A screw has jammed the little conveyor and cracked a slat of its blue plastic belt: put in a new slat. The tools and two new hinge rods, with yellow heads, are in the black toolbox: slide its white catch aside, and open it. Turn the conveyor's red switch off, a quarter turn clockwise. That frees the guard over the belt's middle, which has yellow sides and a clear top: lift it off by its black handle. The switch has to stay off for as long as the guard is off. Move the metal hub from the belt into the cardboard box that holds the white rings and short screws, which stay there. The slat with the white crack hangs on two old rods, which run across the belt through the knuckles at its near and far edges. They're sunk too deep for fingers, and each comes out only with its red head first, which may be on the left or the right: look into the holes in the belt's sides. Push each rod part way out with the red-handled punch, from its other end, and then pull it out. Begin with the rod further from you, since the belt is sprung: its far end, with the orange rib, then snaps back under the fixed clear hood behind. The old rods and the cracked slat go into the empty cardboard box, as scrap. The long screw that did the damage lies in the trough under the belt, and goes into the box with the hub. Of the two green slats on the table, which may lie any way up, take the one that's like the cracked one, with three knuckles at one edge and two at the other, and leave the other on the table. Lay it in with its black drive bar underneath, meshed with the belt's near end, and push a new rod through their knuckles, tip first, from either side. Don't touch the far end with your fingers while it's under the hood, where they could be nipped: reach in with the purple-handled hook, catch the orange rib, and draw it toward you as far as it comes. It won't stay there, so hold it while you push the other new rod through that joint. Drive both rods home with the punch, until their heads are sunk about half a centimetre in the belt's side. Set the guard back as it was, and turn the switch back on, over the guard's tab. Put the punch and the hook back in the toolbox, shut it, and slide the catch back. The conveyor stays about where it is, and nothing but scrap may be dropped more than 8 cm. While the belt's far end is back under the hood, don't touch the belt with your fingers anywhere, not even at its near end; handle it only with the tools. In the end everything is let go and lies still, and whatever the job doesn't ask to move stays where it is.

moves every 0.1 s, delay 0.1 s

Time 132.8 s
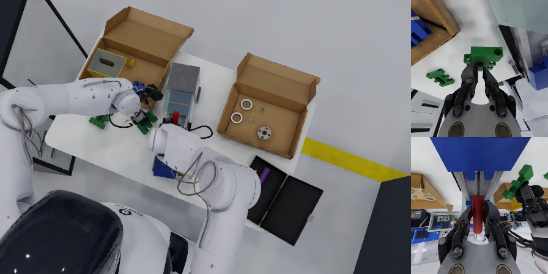C575 R476794339499590545401493514023e518686271 L443810346512599495566488426010e387693319

R500504500
R500505500
R500504499
R500502499
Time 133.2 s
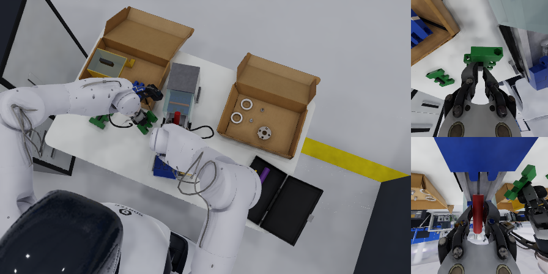C575 R477795339499590545401493514023e518686271 L443810346512599495566488426010e387693319

R500500503505498498490
R500498507510497497490
R500498505512498497490
R500499503512500497490
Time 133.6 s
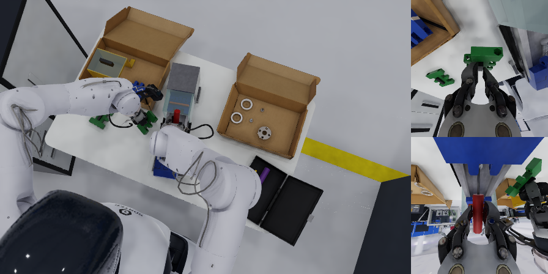C575 R477793342501584554401494511023e518686271 L443810346512599495566488426010e387693319

R501501500507500498490
R499503497
R500502499
hold
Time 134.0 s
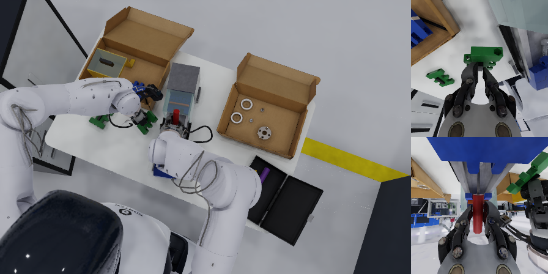C575 R477793342503579561401496510023e519688272 L443810346512599495566488426010e387693319

hold
hold
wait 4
R504496498499509502490
R508491496499518504490
